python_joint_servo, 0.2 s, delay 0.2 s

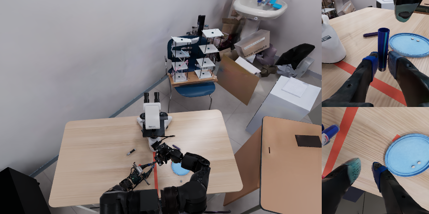R joints 49 24 -72 83 54 -26 -81, 271 -57 119, 2 1 -100, 50 -87 0, 18. L joints -18 -16 65 28 -15 -17 -66, 264 10 81, 54 -84 1, -84 -54 0, 12. Camera -114 -37 1285, 56 -3 -83, -9 -100 -2
right.servo_j([0.848, 0.423, -1.263, 1.443, 0.944, -0.449, -1.422])
right.gripper.move(0.018)
left.servo_j([-0.319, -0.281, 1.142, 0.486, -0.256, -0.301, -1.160])
left.gripper.move(0.012)

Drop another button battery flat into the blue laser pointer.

right.servo_j([0.760, 0.583, -1.226, 1.461, 0.983, -0.368, -1.316])
right.gripper.move(0.019)
left.gripper.move(0.000)
